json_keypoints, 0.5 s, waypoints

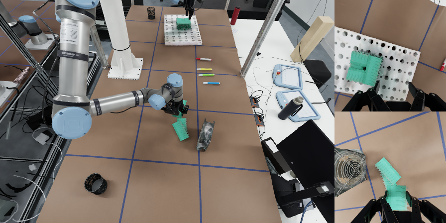R 454 -522 112, 11 5 -99, -96 27 -9, 60. L 509 541 187, -6 -10 -99, 33 -94 8, 87. Camera 419 -1140 1004, -3 57 -82, 100 7 1
{"right": {"points": [440.2, -528.5, 231.0, 491.9, -532.5, 115.7, 415.5, -511.3, 108.2]}, "left": {"points": [516.7, 553.1, 305.9, 527.1, 490.3, 190.9, 491.2, 591.2, 182.7]}}

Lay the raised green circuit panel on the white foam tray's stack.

{"right": {"points": [430.7, -357.0, 374.3, 467.8, -354.2, 257.9, 422.7, -346.5, 252.8]}, "left": {"points": [477.8, 367.4, 425.3, 518.6, 316.2, 311.3, 440.9, 389.3, 301.1]}}
